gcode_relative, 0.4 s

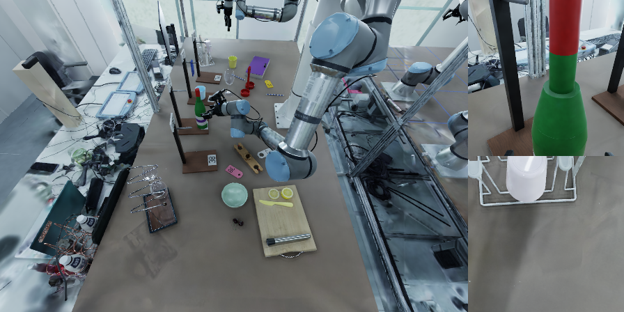R 518 -849 234, 5 -5 -100, 29 -96 6, 88. L 594 162 164, 73 -44 -52, -52 -85 -1, 87. Camera 403 1107 996, 1 -59 -80, -100 -4 2

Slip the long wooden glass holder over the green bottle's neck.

T2 G91 G1 X-83.2 Y86.3 Z-56.4 A14.1 B12.2 C-4.9 S87.4
